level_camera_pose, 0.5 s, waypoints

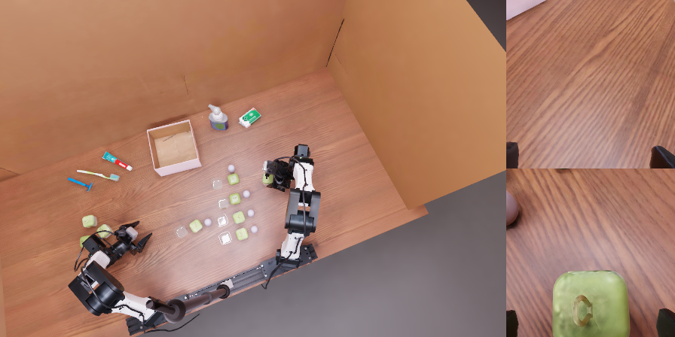R 76 1367 387, -60 80 8, 16 2 99, 72. L -442 1378 172, 60 41 69, 76 0 -65, 69. Camera 1429, 0 95 30, 100 0 0
R519842347440580508516502599072 L389844293560541569576500435069

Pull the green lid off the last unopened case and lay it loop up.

R518846347437577507515503599073 L390844293560541569576500435070
